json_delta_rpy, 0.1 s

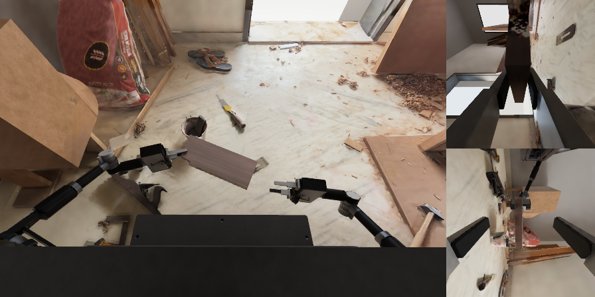R 401 -207 230, 13 99 0, 0 0 100, 76. L 556 162 227, 28 -96 -1, 1 1 -100, 18. Base. Camera 147 1 954, 51 -1 -86, 0 -100 1

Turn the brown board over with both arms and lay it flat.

{"right": {"position": {"x": -0.3, "y": 3.1, "z": 7.4}, "rotation": {"roll": -1.4, "pitch": -1.0, "yaw": 2.3}, "grip": 0.92}, "left": {"grip": 0.00}, "base": {"forward": -0.1, "left": 0.0, "turn_left": -0.1}}
